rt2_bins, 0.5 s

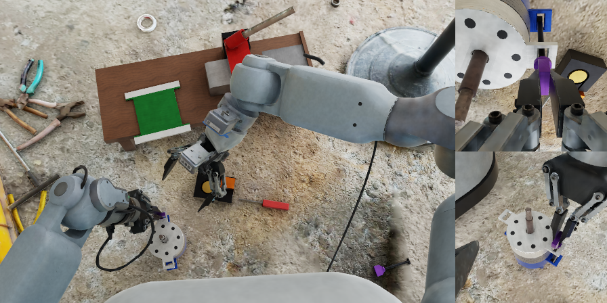R 298 95 268, -54 54 -64, 71 71 0, 101. L 279 157 150, 5 -34 -94, 99 14 0, 8. Camera 104 7 1197, 29 -2 -96, -5 -100 0

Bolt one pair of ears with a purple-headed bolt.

0 128 128 128 128 128 128 0 128 128 121 128 128 128 255
